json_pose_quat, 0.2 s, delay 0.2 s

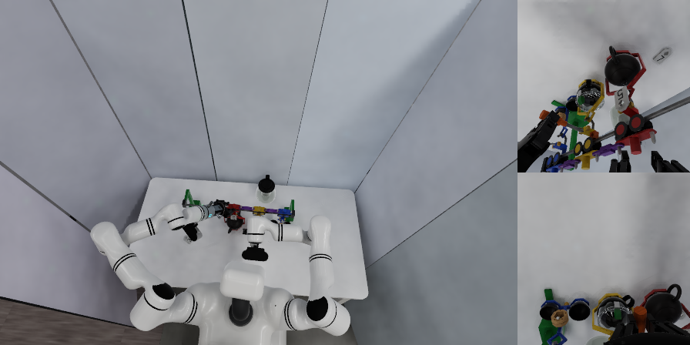R 354 -15 197, 35 4 -94, 1 100 5, 15. L 434 97 275, 51 -47 -72, 72 69 6, 27. Camera -103 -35 1409, 54 1 -84, 6 -100 3
{"right": {"position": [0.354, -0.015, 0.197], "rotation": [0.176, 0.010, 0.984, 0.024], "gripper": 0.015}, "left": {"position": [0.434, 0.097, 0.275], "rotation": [0.353, 0.373, 0.850, -0.121], "gripper": 0.027}}

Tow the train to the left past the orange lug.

{"right": {"rotation": [0.176, 0.009, 0.984, 0.023], "gripper": 0.000}, "left": {"position": [0.446, 0.088, 0.261], "rotation": [0.346, 0.371, 0.852, -0.126], "gripper": 0.028}}
